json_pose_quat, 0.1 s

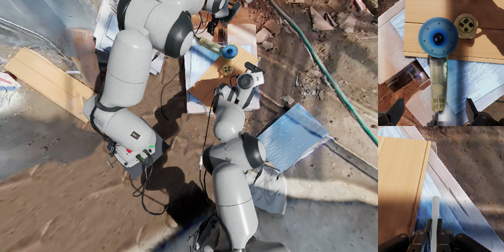R 707 160 138, 53 11 -84, 20 -98 0, 11. L 714 467 324, 11 -5 -99, -98 -16 -10, 90. Camera 63 17 1199, 17 17 -97, 72 -69 0
{"right": {"position": [0.707, 0.160, 0.138], "rotation": [0.026, -0.954, -0.097, -0.282], "gripper": 0.011}, "left": {"position": [0.714, 0.467, 0.324], "rotation": [0.016, -0.760, 0.647, -0.056], "gripper": 0.090}}

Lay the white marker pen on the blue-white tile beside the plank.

{"right": {"position": [0.718, 0.167, 0.118], "rotation": [0.029, -0.951, -0.103, -0.290], "gripper": 0.000}, "left": {"gripper": 0.089}}
